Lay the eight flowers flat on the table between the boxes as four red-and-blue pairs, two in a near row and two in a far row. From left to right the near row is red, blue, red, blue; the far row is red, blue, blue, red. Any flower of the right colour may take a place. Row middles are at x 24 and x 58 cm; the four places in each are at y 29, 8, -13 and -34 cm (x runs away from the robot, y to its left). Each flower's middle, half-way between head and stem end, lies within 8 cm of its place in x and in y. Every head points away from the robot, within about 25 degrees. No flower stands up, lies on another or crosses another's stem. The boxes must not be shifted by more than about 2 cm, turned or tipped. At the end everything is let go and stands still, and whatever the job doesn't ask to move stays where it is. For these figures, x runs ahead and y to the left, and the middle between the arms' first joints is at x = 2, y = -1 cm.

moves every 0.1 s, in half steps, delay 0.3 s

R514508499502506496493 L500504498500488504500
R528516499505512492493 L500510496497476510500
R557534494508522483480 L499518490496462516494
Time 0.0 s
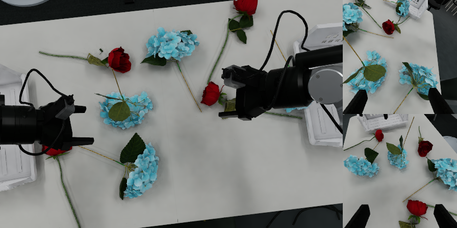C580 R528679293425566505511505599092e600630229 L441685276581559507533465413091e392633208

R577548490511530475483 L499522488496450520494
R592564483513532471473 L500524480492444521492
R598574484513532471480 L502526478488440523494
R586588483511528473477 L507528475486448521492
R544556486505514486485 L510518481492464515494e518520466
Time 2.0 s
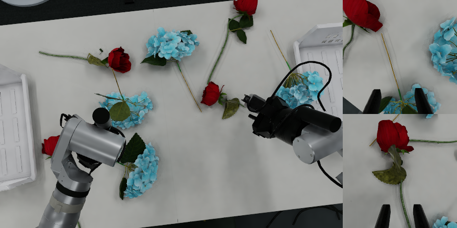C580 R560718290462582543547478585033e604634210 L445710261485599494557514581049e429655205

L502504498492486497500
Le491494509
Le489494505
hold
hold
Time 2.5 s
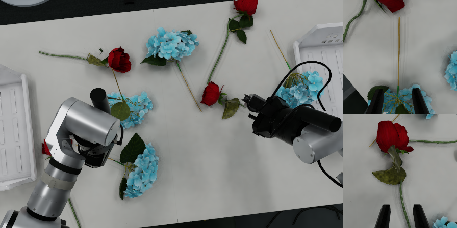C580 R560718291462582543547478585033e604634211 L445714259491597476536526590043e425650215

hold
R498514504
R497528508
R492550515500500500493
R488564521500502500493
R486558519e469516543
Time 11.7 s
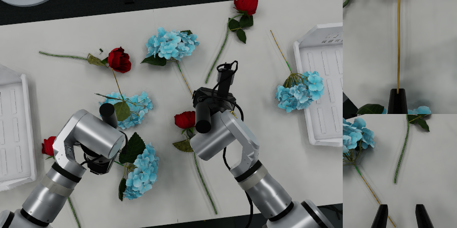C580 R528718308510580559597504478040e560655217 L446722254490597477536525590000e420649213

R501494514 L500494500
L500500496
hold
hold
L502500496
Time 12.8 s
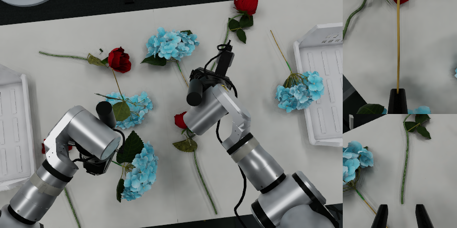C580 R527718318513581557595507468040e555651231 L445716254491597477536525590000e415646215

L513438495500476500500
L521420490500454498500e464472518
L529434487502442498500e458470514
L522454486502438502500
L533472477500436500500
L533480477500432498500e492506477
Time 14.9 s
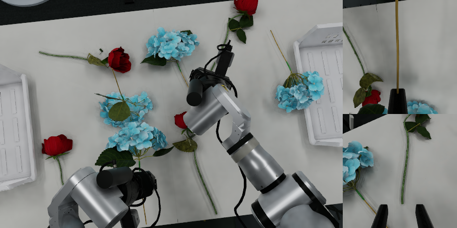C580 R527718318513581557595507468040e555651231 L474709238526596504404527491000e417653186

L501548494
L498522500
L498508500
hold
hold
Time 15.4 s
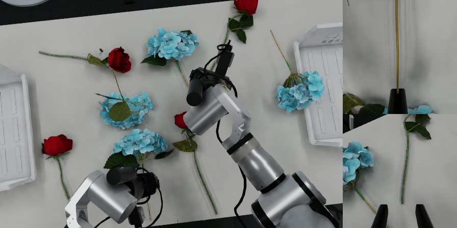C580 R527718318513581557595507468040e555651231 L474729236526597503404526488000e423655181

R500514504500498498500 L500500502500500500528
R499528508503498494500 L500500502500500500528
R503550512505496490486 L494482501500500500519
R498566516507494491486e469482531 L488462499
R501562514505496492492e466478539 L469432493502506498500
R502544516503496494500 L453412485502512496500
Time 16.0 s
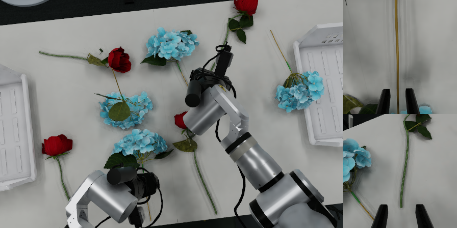C580 R527723320514580558595505470037e553650232 L475729236526597503404526488025e422654181

R499526514 L424414472507530493500
R497516508 L406422460509546487500
R495506506 L387432450509552487507e388412454
R496500502 L385436450510556485507e398398457
R496500500500500500473 L385438446506556484507
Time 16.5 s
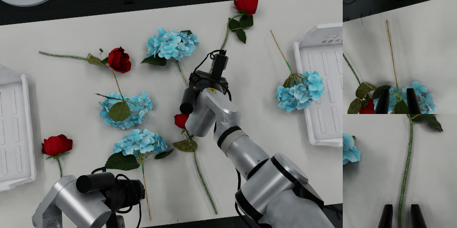C580 R528735323516578561596503472027e545646239 L464710232533594501406533507027e408647177

R498500500500500500473 L383438448503556486500
R498500500500500500487 L385446448499558486505
L385454448495562487500
Re505494509 L390478453493564493500
Re507494511 L400496460492564497500
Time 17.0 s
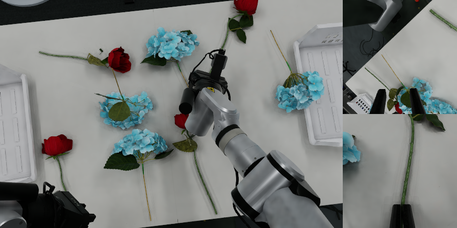C580 R528736323516578561596503472005e543644241 L438693219546587486431546556036e384621171

R521494494500492496496 L422532472493566505500
R532496481500488500496 L438564480497566514500
R556506460498480502496 L464568496504564521500
R574512445496474500496 L483560506509562525500
R580516442496472500496 L501548514515562526500
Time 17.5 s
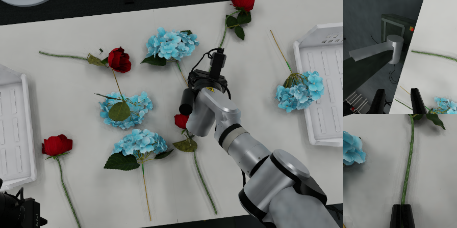C580 R528734323513577563597503477005e549645240 L413693208530585456477551583039e378611179

R578518442494470499496 L506540517519562526500
R578518446494468499496 L508534519524560525500
R582518450494468499496 L512530517526560523500
R571520455492476499496 L514526516528560519500e512518501
R558520460492482499496 L516526516529560515500e509514493
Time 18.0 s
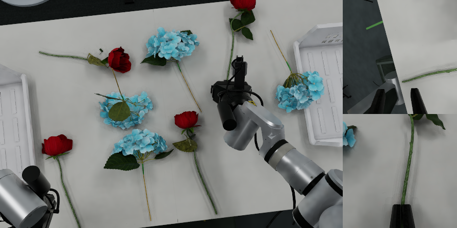C580 R544733316496576565600502503005e575647231 L407707211482592465516538591039e381622187

R529520469492490501496 L514524516531560511500
R515520473492500501496 L517522512531560509500
R500518476492502501496 L516522506529560507500
R496516478492502501496 L513522507530558505500
R496518476492502503496 L508520505526554505500
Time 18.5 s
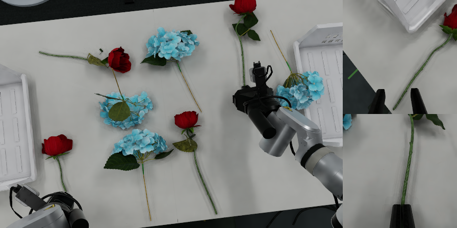C580 R557733311486576564598501521005e589640229 L409714220459590512560517579039e384626186

R494516477492502503496 L508518503524552502500
R499510486 L504514500518538500500
R501506494 L501512494510526499500
R500504496 L499506494504512500500
R500502496 L495504489e501498488
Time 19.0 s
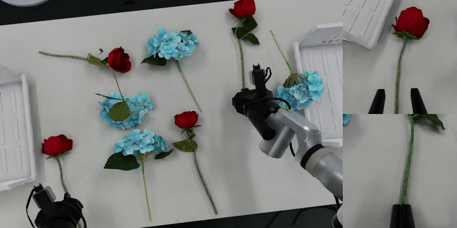C580 R557735309486577562598502520004e589640229 L413717225472580553589502545039e383624180

L499502492e501500488
hold
hold
hold
hold
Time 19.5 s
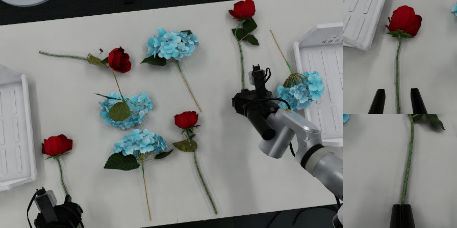C580 R557735309486578561598502520004e589640229 L413719224478578559594500535039e383623178

hold
R500500500500500500524 L497512506
R500500500500500500524 L495526512
R503482494500500500517 L490546521502500498488
R503464488 L489560529502500498488
R490436481500496500500 L489554527502502500492
R476416477500494500500 L496544524
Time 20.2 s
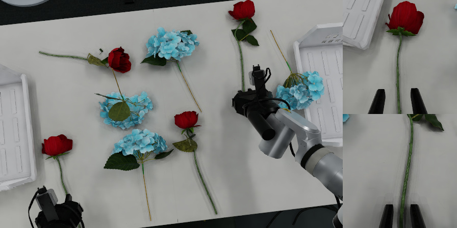C580 R557735308486578561598502520026e590639229 L413723225478578559594500535037e384625178

R430438499498488500500 L497530514
R392472517496482498500 L499518512
R360484528498478500500e433528545 L499506508500498500473
R356486531498480500500e421532544 L501500506502498500473
R367490526496484502500 L502498504502500500487
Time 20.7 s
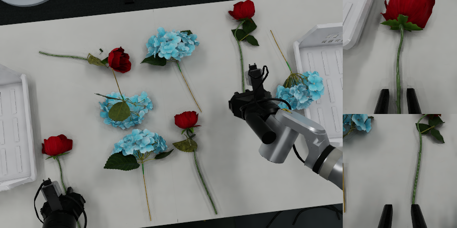C580 R548721305483580558597502525027e596634230 L411735229479578559594500534027e389631180

R373488525498482502500 L500500502500500500494
R407490521500486500500 L498500502500500500495
R434490515500490500500 L500500502500500500495
R469496509 L500486502
R487496505 L500472502
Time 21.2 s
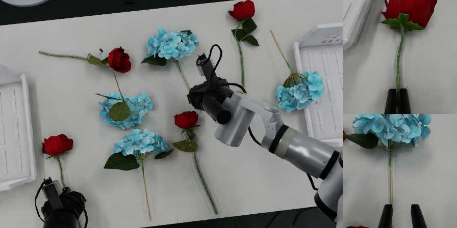C580 R517720310475582552591502541027e579638241 L411735229479578559594499534006e389632180

L498452502
L498438498
L498446498
L498462496
L498482496
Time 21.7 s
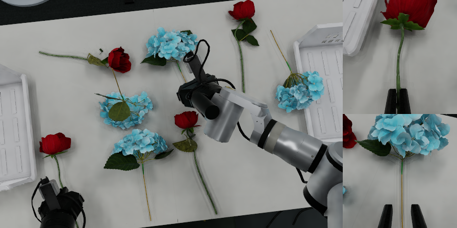C580 R511719312474582551590502544027e574638244 L411728230479577560594499534006e386628181

L498494498
hold
Le501500490
Le501500490
L502502496
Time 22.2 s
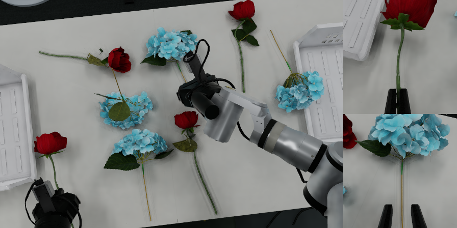C580 R511719312474582551590502544027e574638244 L411721230479577560594499534006e383623180

hold
hold
hold
hold
hold
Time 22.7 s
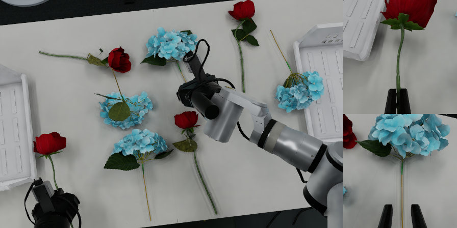C580 R511719312474582551590502544027e574638244 L410721230479577559594500534006e383623180

hold
L499482508
L501462514
L498458556498504500495
L498464598496506500495
L498476637500508498495
L501490645500508498495
L499498649498508500495
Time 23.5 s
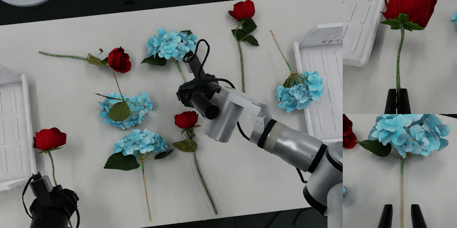C580 R511719312474582551590502544027e574638244 L411716236480580557594500533006e381620184

L503498649498508500495e521520572
L503496649500508500495e527522573
L503500647498506498495
L503500647496506498495
L505500645496508500495
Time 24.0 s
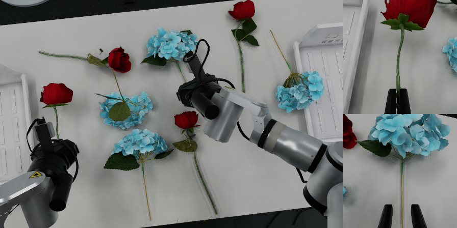C580 R511719312474582551590502544027e574638244 L411716270485583554597501525006e383621203

L506504641498508500495
L506508641498508500495e583516593
L502538601e593532572
L503562565500500500495
L504562522
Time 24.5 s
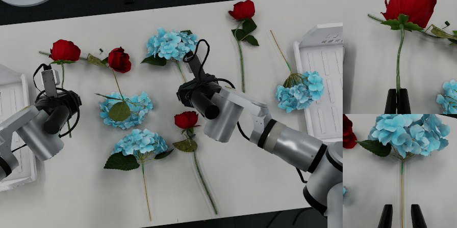C580 R511719312474582551590502544027e574638244 L411718305490585551598501518006e396625225

L503544508
L502522502
L500506500
hold
hold
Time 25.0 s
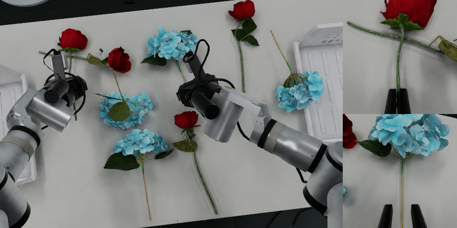C580 R511719312474582551590502544027e574638244 L412730317491586551599501516006e415632236

L502500482
L505500466
L503502448
L502502442
L504500442
L504502440
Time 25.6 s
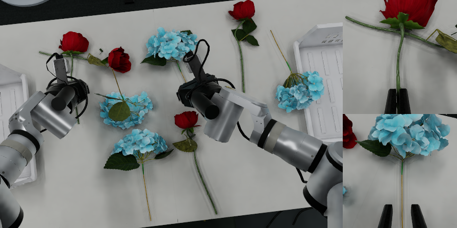C580 R511719312474582551590502544027e574638244 L413730312491585551599501516006e411632233

L506502440
L506502440
L506500442
L506500442
L506500442e479510450
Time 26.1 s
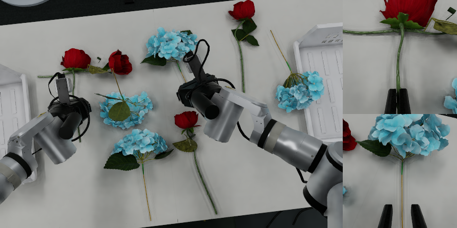C580 R511719312474582551590502544027e574638244 L416730298491586551599501516006e401633222

L506500440e481510448
L504502440
L504502442
L502486462
L500472482
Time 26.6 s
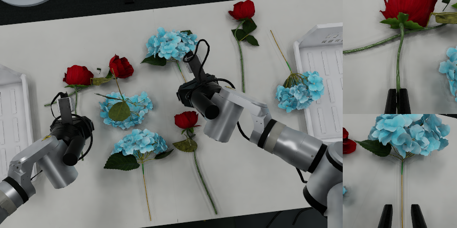C580 R511719312474582551590502544027e574638244 L418730284491586551599501516006e395634211

L496436504
L493408509
L492416515
L495438514e481474494
L498468504e491492491
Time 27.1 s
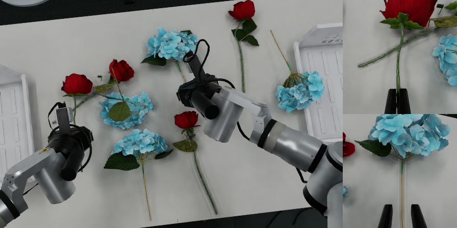C580 R511719312474582551590502544027e574638244 L419725276491586550599501517006e390631206

L498490502
hold
hold
hold
L496502483
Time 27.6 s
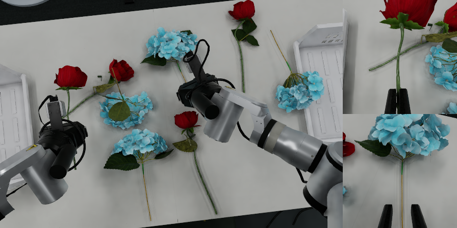C580 R511719312474582551590502544027e574638244 L419712279491586551599501516006e385625205

L495506467502500500495
L493516433506500501495
L491520409508500499495
L490530380504500500495
L487530374506500501495
L489532370506500501495e510502382
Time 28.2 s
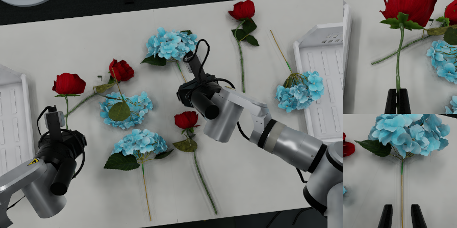C580 R511719312474582551590502544027e574638244 L418713270491583555599501516006e384625198

L487534368506498501495e521500377
L492550381504496498495
L489564396502498500495
L494564443
L498564478
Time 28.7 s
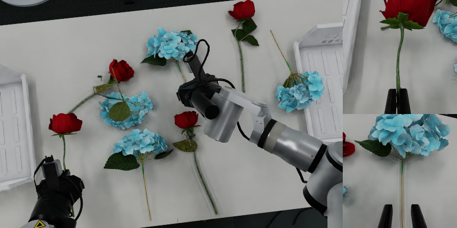C580 R511719312474582551590502544027e574638244 L415720241490578562599500516006e386626173

L502542502
L501524506
L499510506
L499502506
hold
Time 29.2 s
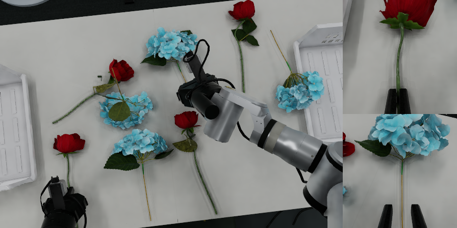C580 R511719312474582551590502544027e574638244 L414734230490578562599500516006e394631165

Le507502495
Le507502493
hold
hold
hold
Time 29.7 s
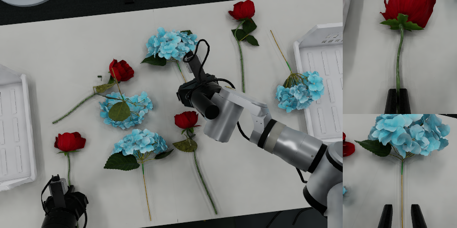C580 R511719312474582551590502544027e574638244 L414735231490578562599500516006e395633165

R498514504 L500502498500500500523
R497528506 L500502498500500500523
R495550510 L503482492500500500516
R492566515 L503460490
R491560513 L501428492494504499500
R487548511 L500404498490506499500
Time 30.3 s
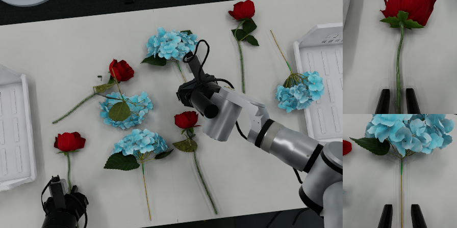C580 R511723313474582551590502544027e571639244 L414735231490578562599500517026e394631164

R489530509 L502424538480512498500
R494512503 L503462547476512498500
R494508503 L500464582478514498500
R498506502 L502472562480512498500e473472582
R498502500500500500472 L497466586482516500500e483472591
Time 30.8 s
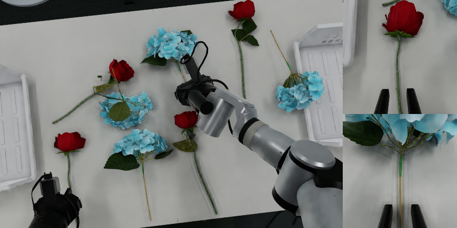C580 R510735316474582551590501544027e559642245 L414719232493585552599500513027e383619171

R498498500500500500472 L499476564482512500500
R498498500500500500486 L493468590484514502500
L498478562482512500500
L498474602494524503500
L500484619491540505500
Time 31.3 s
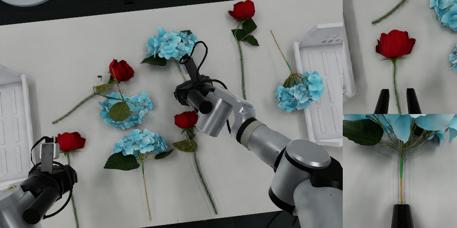C580 R509736316474582551590501544001e557642245 L415713248500594533600500501027e378613193

L505492647510550503500
L509504648526558501500
R502486500 L509522624526556497500
R502474500 L507528603521546494500
R504482500 L503520565515526495500e530532525
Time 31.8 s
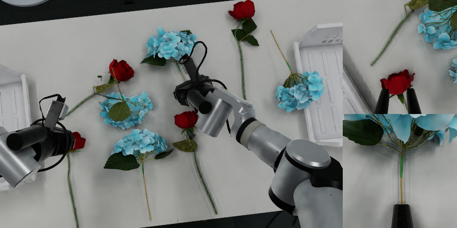C580 R509736316474582551590501544001e558642245 L415710276508595530594503467027e381612212

R506468501 L502526534508510497509e525534511
R504446498 L504538519504506496509
R502446502 L503528508500502500505
R506464501 L504508502
R506484501
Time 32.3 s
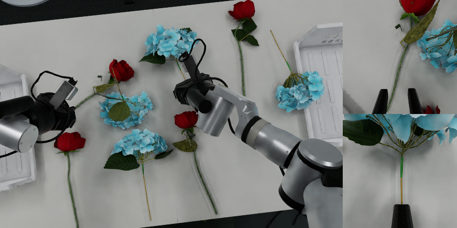C580 R509729316474582551590501544001e563640245 L416716294521590539580506441033e389619220

R504496500e503506492
Re499508492
R498504496
R498502496
hold
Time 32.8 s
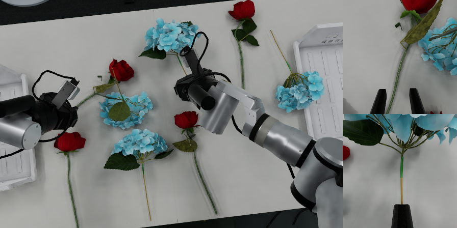C580 R509722317474582552590501544001e568639246 L416718295521590539580506441035e391622221

hold
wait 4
R511502513500510500499
R522504524500520498499
R533522536500528498499
R534540544502532498499
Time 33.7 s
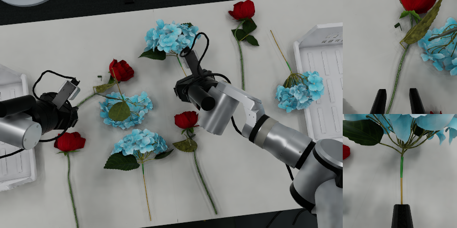C580 R510722317475582552591501542001e567639245 L416718295521590538580506441035e391622221

R517552526500520498499
R495554506
R490538499
R494524499
R494508501
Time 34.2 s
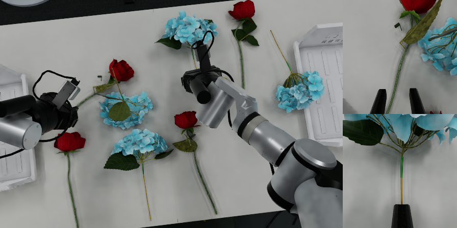C580 R517731324487582556597499523001e557641246 L416718295521590538580506441035e391622221

R494500501
hold
hold
hold
hold
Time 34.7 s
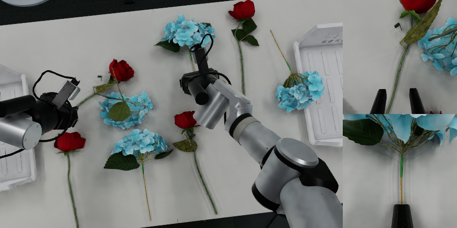C580 R517736324487582556597500523001e550641246 L416718295521590538580506441035e391622222

R500498502500500500527 L500514504
R500500500500500500527 L501528506
R503484494500500500518 L507550513500500498495
R503468490 L508566517500500498495
R520442484 L508558517
R534424477500502496500 L510544517
R576434488497506486500 L507528513
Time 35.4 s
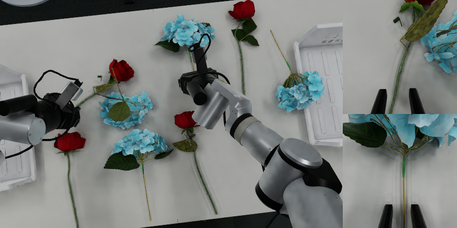C580 R515733323487582556597500524027e554641246 L416726296522590538579506439033e396627223

R609454497494510479500 L505518509
R630468507493512475500 L501508506
R630474509493510473500 L502500504
R628476511493510473500 L502498504502500500469
R623472513495510473500 L502498504502500500469
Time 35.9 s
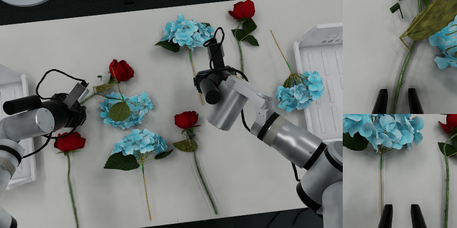C580 R531719320498585553598490519027e573638245 L418735298522590538580506440031e407635227

R625472513495510473500 L500498502500500500483
R625474513493508473500e526482501 L498500502500500500495
R616476510495508473500e520486500
R604480505496508476500
R578486504496504481500 L502486500
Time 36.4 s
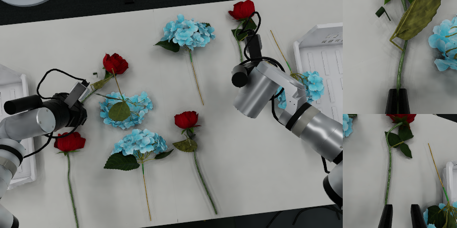C580 R563713322523586546594467513027e583631246 L418735299522590538579506440004e407635227

R556488506497502488500 L502472500
R526494503 L496482498
R512498499 L494496497
R502500500
hold
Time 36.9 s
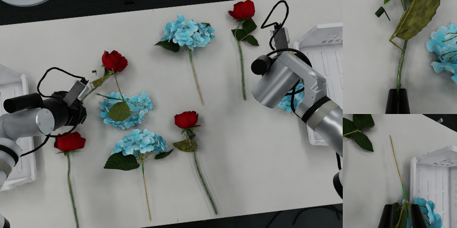C580 R583709324539582542588453511027e586628247 L418732299522590539580506440004e404633227

hold
hold
hold
hold
hold
L496498504500490500497
